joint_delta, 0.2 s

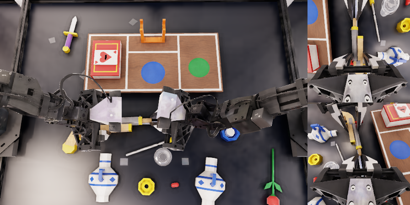R joints 3 20 39 32 -17 -23, 8 2 20, 10 72 -69, 99 -15 -1, 12. L joints -2 4 49 5 18 -9, -4 131 18, 1 -34 -94, -100 -4 0, 39. Camera -131 -2 693, 27 1 -96, 0 -100 -1

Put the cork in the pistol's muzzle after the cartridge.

R499508484512506487488 L500500500500500500487
